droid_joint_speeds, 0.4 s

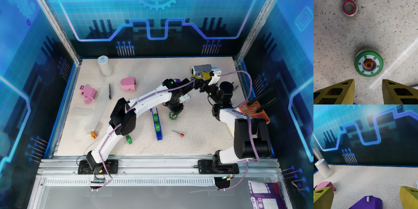R joints 1 84 34 49 -28 17, 416 -214 232, 87 50 -1, 47 -83 -30, 70. L joints -54 134 124 -71 -1 -4, 293 -94 86, 10 -11 -99, -77 -64 -1, 30. Camera -164 -8 951, 49 1 -87, 0 -100 -2

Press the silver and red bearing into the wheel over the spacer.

[0.02, -0.04, 0.02, -0.14, 0.01, -0.06, 0.24, 0.11, -0.33, -0.30, -0.01, 0.02, 0.10, 0.68]
